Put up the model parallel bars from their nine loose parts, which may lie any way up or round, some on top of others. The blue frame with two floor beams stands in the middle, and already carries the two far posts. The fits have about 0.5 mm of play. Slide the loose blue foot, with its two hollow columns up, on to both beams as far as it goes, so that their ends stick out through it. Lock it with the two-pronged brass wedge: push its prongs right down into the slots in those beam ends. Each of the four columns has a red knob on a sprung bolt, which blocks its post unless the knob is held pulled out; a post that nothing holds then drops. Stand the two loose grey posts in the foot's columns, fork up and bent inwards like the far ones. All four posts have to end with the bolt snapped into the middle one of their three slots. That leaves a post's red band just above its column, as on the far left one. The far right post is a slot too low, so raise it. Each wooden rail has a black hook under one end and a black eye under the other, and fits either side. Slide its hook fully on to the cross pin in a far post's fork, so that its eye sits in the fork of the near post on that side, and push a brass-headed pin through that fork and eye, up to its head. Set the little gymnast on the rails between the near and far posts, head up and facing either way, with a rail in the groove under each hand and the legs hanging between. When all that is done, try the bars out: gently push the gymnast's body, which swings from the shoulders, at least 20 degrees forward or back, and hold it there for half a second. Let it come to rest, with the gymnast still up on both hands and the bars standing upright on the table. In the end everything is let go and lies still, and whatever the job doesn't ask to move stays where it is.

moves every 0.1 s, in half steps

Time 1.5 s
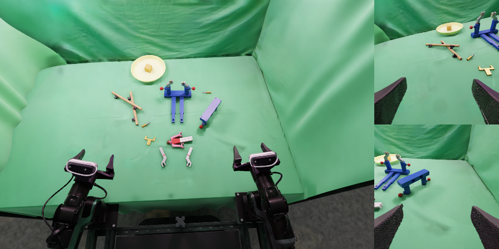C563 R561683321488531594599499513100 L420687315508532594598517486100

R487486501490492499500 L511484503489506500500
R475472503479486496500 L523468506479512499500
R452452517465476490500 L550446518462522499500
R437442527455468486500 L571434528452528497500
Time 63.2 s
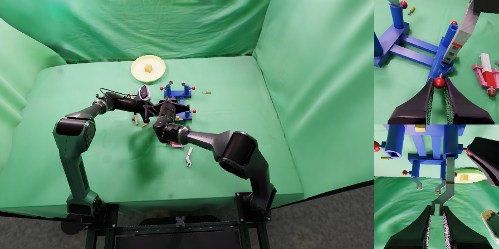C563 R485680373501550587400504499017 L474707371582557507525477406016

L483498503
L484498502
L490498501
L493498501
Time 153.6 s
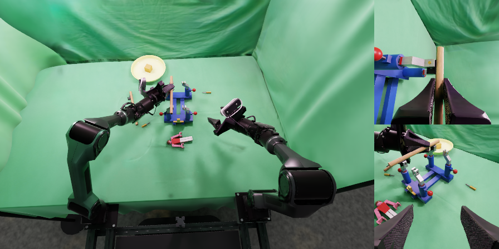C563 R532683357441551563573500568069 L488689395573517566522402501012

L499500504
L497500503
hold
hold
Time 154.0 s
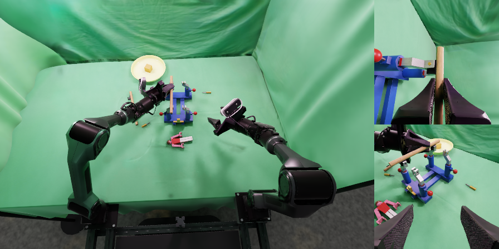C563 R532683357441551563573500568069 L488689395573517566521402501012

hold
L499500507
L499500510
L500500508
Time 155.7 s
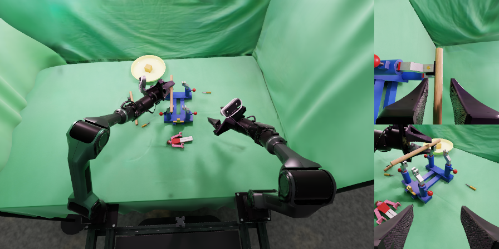C563 R532683357441551563573500568069 L488689396573517566522402501032

L487492482501500499500
L473488470
L463478463
L458484489504494510500
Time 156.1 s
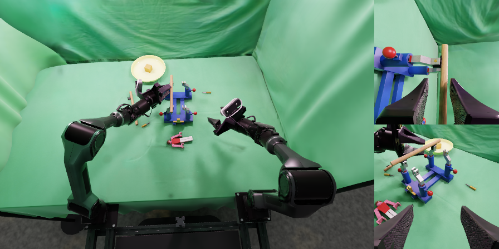C563 R532683357441551563573500568069 L483689392572518566522403503032

L459496513504486524500
L448514533502478544500
L434526544496472558500
L420528544491470564500
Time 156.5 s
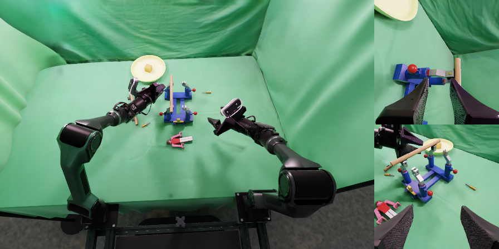C563 R532683357441551563573500568069 L476693396562532572541409506032

L411526536486472565500
L410526518479476564500
L410526503474480564500
L415524484466488560500
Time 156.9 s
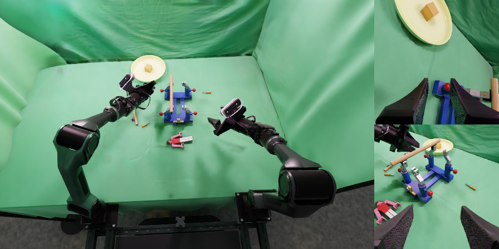C563 R532683357441551563573500568069 L459701399531562572572435524032

L418522469462492558500
L428520448454500553500
L433518434448504547500
L444512417444512543500
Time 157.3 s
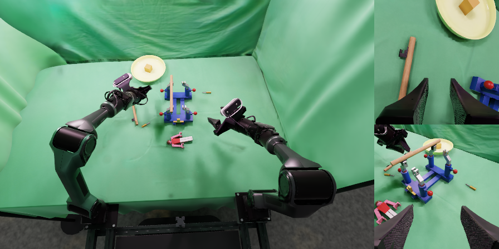C563 R532683357441551563573500568069 L448706392511582556586464536032

L454508404439516536500
L468502407446518526500
L478498417452520517500
L488502438465516510500
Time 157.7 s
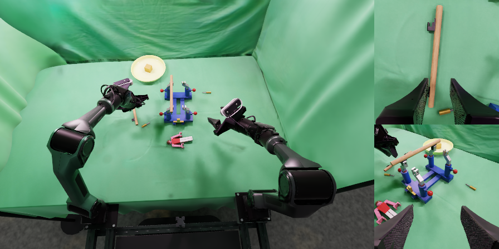C563 R532683357441551563573500568069 L442708378499596527594492534032

L494504455475512506500
L498502476486506503500
L500496489494502500500
L501494496
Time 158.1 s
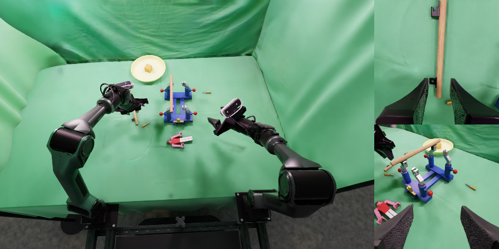C563 R532683357441551563573500568069 L441709372497599517596498529032

L500494497
L500494497
L503494497
L501494499
L501494499
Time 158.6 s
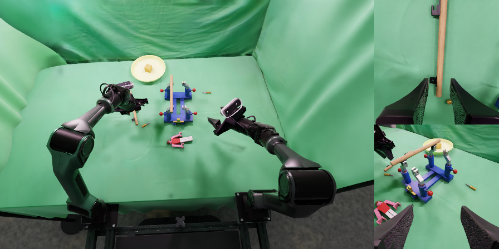C563 R532683357441551563573500568069 L441709372498599516596498529032

L500494500
L500496500
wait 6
L501522507500500503500
L504544513501502504500
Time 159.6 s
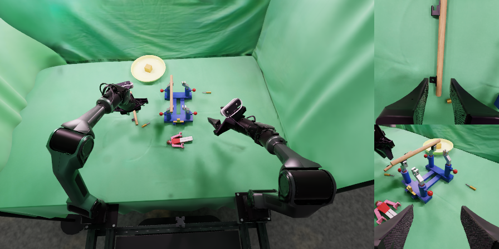C563 R532683357441551563573500568069 L441709372498599516596497529032

L502556516
L497562514
L496548507
L496540504
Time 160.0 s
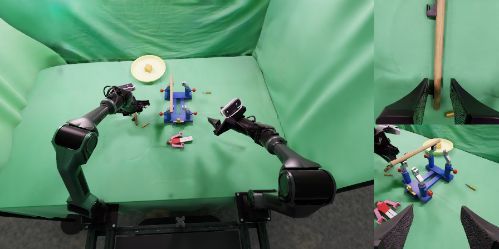C563 R532683357441551563573500568069 L441716374498599517596497529032

L496536501
L497530500
L496524499
L496518499
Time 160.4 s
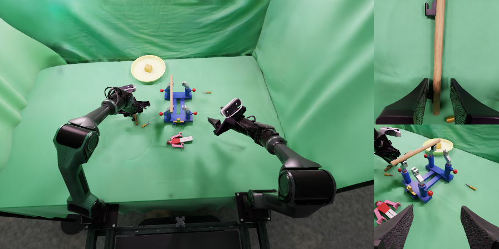C563 R532683357441551563573500568069 L441718375498598517596497529032

L496516499
L496516499499500501473
L497514497499500501473
L499508499499498501487
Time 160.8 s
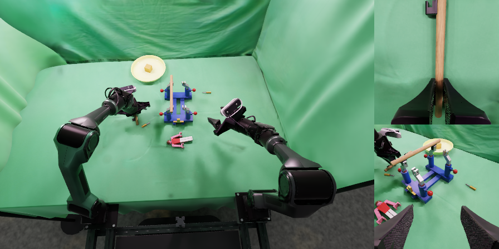C563 R532683357441551563573500568069 L441719375497599517596498528011

L499506499500498500495
L499506499500500500495
L499506499499502501495
L500506497
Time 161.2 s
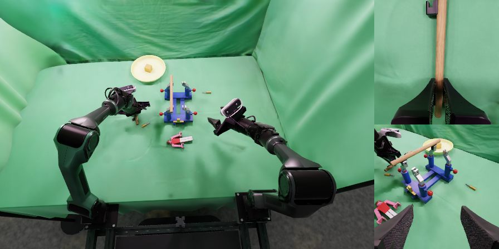C563 R532683357441551563573500568069 L441719375497598517596498529011

L500506497
L499482496
L499458496
L497462494
L500464497
L503468503
